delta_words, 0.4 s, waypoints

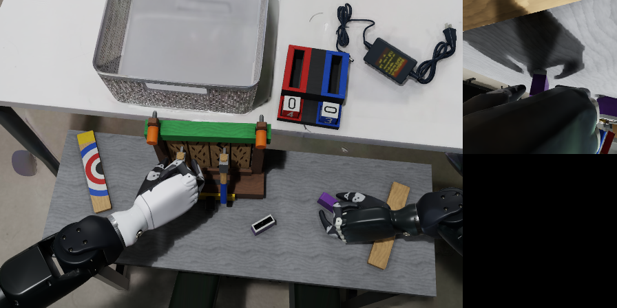R 189 935 257, -41 70 59, -71 16 -68, 37, tips -29 82 168, -31 140 177, -32 98 117, -51 101 113, -69 103 108. L -87 809 296, 4 34 94, 100 2 -5, 37, tips -12 93 169, -14 148 179, 0 104 118, 20 108 119, 38 109 119. Camera 875, 0 93 36, 100 0 0

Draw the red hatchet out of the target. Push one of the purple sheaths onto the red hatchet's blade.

R left 2 down 2 away 4 tipleft 1 open 1t500500500i500499500 L tipright 1 close 37t500508498i500490498
